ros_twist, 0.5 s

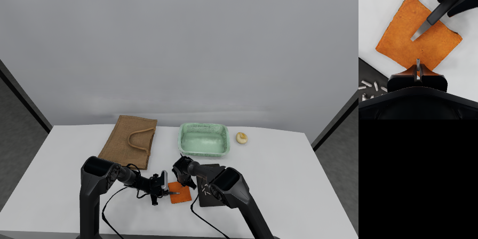R 330 -6 38, 5 -2 -100, 64 77 2, 4. L 280 88 40, 8 -61 -79, 100 9 4, 12. Camera -89 -12 989, 67 4 -74, 4 -100 -2

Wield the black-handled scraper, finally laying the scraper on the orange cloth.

right_twist: {linear: {x: 0.262, y: -0.080, z: 0.105}, angular: {x: 0.04, y: -0.39, z: 0.90}}
right_gripper: {position: 0.000}
left_twist: {linear: {x: 0.000, y: -0.001, z: 0.001}, angular: {x: 0.00, y: 0.00, z: 0.00}}
left_gripper: {position: 0.000}
